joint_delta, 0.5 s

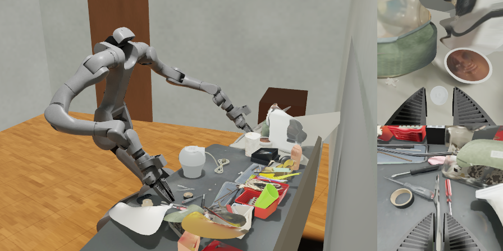R joints -110 -45 13 -127 64 -44 -27, 407 -362 9, 61 -2 -79, -4 -100 0, 17. L joints 58 56 21 -81 -72 36 20, 628 494 21, 65 13 -74, 20 -98 1, 51. Camera 968 -1667 884, -32 88 -34, 94 34 0

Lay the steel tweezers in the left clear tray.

R502496494511488511516507 L500500500500500500500502
